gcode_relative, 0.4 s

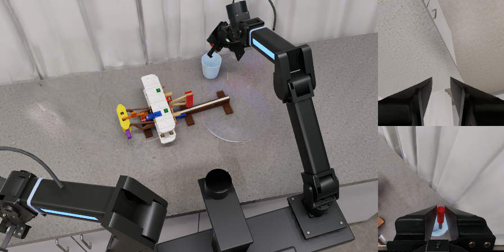R 642 -155 200, 63 34 -70, 62 -76 19, 14. L 139 482 263, 17 31 -93, -86 51 1, 26. Camera -237 174 1146, 50 -14 -85, -28 -96 0

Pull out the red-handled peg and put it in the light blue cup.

T1 G91 G1 X7.1 Y0.8 Z-51.3 A0.9 B0.4 C-2.1 S0.0
T2 G91 G1 X0.0 Y0.0 Z0.0 A0.0 B0.0 C0.0 S25.6
